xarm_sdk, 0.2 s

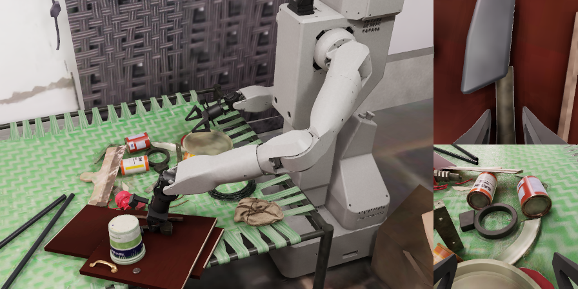R 437 -252 128, 93 -1 -38, -1 -100 2, 89. L 738 245 73, 31 -13 -94, -37 -93 1, 30. Camera 980 1557 1314, -28 -77 -56, -94 34 0
right.set_servo_cartesian([436.8, -252.4, 128.1, 177.7, -68.0, 1.7])
right.set_gripper_position(844)
left.set_servo_cartesian([738.1, 245.2, 72.8, 179.5, -19.7, -21.5])
left.set_gripper_position(286)

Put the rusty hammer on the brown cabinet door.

left.set_servo_cartesian([736.1, 249.6, 67.6, 179.7, -19.2, -21.4])
left.set_gripper_position(319)
